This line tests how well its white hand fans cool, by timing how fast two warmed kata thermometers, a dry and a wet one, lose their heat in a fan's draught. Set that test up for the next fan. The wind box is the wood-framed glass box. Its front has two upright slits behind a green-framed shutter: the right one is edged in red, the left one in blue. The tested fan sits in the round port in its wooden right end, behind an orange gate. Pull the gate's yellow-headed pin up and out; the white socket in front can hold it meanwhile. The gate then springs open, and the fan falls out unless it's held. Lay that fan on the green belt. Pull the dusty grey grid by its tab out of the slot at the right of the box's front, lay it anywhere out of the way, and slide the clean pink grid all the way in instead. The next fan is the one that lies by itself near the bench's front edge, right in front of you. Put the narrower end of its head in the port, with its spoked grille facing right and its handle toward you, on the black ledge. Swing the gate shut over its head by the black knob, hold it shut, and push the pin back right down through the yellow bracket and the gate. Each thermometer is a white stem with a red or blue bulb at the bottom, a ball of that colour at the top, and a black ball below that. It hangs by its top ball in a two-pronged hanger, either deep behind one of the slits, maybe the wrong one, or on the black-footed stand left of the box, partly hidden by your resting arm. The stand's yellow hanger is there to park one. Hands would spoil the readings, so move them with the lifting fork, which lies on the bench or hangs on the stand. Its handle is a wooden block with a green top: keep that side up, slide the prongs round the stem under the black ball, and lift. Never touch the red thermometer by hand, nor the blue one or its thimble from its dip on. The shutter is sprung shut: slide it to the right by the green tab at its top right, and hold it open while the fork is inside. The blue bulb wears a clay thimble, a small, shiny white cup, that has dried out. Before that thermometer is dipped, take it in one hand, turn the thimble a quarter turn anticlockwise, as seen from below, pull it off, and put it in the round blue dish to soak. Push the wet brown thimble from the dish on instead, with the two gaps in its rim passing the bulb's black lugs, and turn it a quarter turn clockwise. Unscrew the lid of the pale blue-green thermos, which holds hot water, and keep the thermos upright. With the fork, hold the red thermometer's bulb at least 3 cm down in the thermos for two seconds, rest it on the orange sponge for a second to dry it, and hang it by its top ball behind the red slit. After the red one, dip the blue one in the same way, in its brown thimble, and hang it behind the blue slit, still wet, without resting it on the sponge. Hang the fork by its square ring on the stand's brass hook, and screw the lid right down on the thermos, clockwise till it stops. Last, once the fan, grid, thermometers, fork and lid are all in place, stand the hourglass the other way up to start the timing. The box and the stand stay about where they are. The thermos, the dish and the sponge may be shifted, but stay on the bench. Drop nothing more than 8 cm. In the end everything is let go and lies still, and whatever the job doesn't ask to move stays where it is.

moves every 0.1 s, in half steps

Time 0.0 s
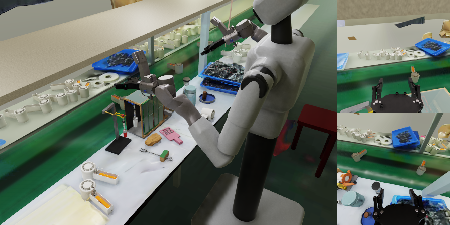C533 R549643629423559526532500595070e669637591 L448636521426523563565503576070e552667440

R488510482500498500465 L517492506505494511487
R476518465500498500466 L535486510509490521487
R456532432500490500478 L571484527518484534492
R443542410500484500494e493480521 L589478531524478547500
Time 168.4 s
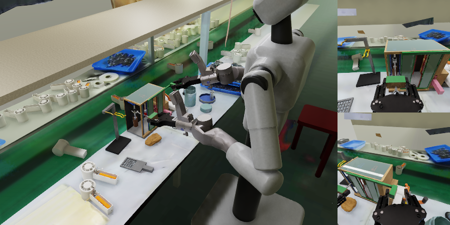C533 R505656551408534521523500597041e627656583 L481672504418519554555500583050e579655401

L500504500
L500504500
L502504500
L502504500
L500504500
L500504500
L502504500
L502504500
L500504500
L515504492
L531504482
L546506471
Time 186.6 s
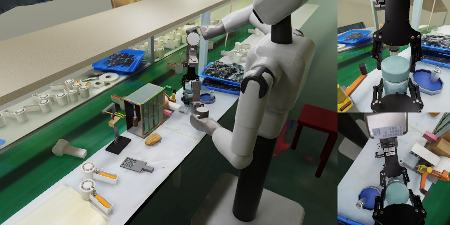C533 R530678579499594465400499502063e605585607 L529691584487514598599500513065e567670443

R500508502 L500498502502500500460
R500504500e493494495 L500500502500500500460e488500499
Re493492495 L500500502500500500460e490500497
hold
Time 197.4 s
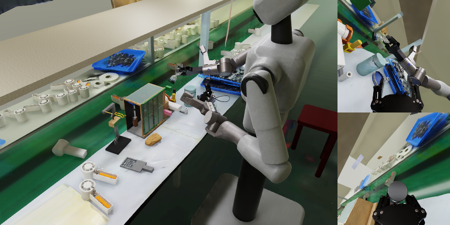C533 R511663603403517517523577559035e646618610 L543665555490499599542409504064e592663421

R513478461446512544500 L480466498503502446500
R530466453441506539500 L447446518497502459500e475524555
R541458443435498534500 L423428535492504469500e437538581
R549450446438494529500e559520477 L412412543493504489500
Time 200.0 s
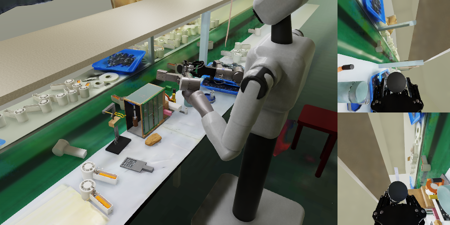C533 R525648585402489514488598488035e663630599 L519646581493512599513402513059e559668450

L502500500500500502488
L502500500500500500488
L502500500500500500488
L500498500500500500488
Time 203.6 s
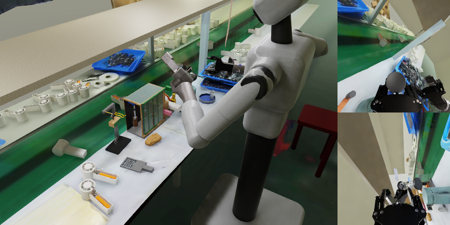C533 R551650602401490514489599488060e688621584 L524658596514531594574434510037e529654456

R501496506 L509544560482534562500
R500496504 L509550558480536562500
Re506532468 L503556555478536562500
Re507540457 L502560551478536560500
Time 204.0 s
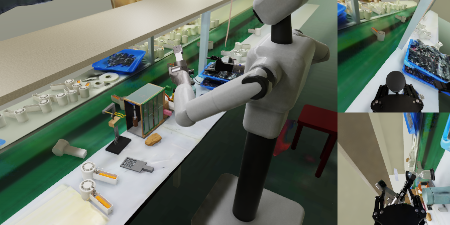C533 R551650601401491513489599488060e690625579 L526668606520548585595468496035e520641468

R501496506 L497560544481532554504
R500498504 L495558538484526548500
Re501526472 L495556522490516529500
Re500532466 L499554510494508513500
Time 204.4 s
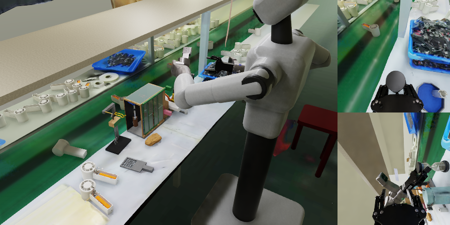C533 R551649601401490514488599488060e690630573 L527681613518563575598499478035e520630482

R501498506 L494546501497500506500
L500530502
Re498514486 L500518500500500500524
Re498514486 L500510500498500500524
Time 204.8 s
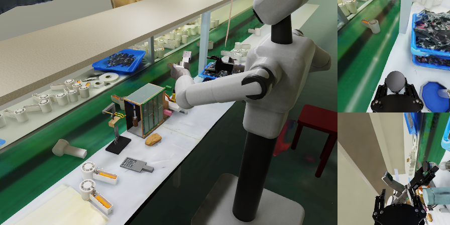C533 R551649602402490514488599488060e690633570 L526685613517564575598500478041e521630483

L500504500498500500516
hold
hold
hold
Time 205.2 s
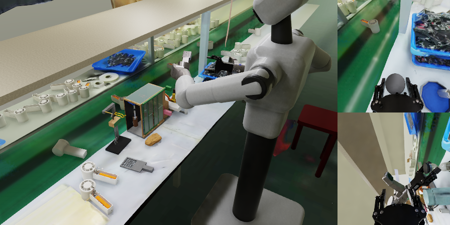C533 R551649602402490515488598488060e690633569 L526685613517564575598500478057e521630483

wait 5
L498482484
L494462469
L486436454
L483422443
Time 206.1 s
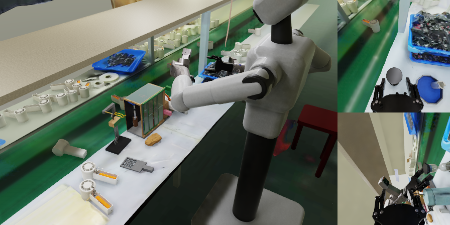C533 R551649602402490515488599488060e690633569 L525678606517565574598499478057e516629476

L486428450
L489442460
L495468479
L495486495
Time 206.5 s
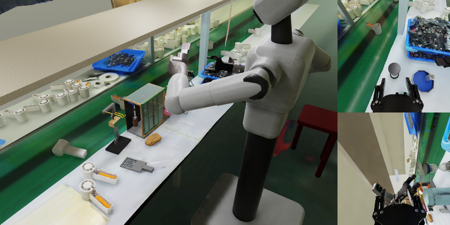C533 R551649602402490515488599488060e690633569 L524669599517565574598500478057e511628469

L498496500
hold
hold
hold
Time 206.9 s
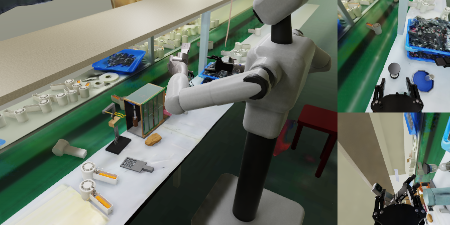C533 R551649602402490515488599488060e690633569 L524669599517565574598500478057e511628469

hold
hold
hold
hold
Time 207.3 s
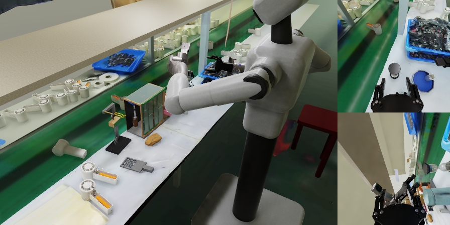C533 R551649602402490515488599488060e690633569 L523669599517565575598500478057e511628469

hold
hold
hold
hold
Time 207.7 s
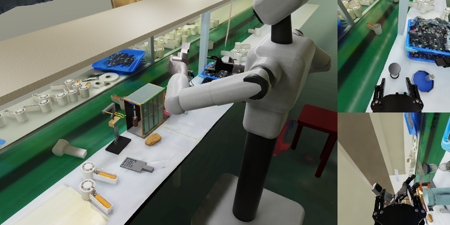C533 R551649602402490515488599488060e690633569 L523669599517564575598500478057e511628469

done
